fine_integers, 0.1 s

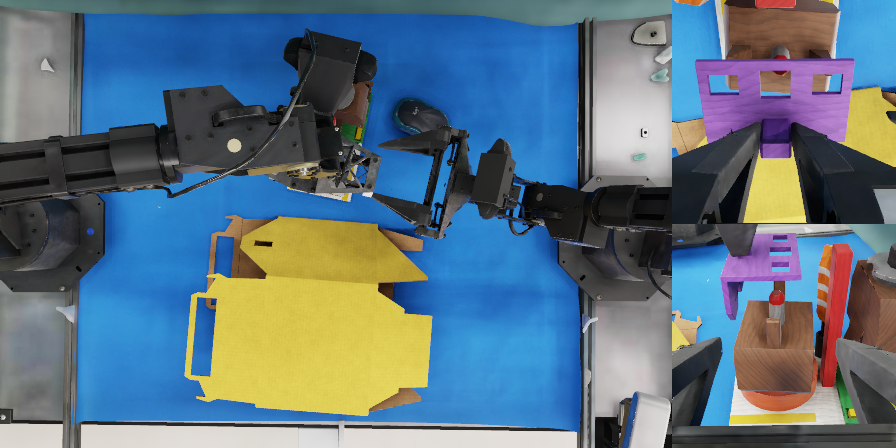R 89 -73 128, 21 97 -14, 98 -21 1, 64. L 82 23 171, 3 -1 -100, -21 -98 1, 15. Camera 3 -3 722, 2 0 -100, 2 -100 0
8927,-7312,12787,-14794,-11990,-12894,6370,8200,2302,17093,31132,-3282,424,1527

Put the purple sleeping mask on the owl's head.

8985,-7400,12608,-14841,-12026,-12892,6420,8079,2311,16183,31070,-3816,420,0
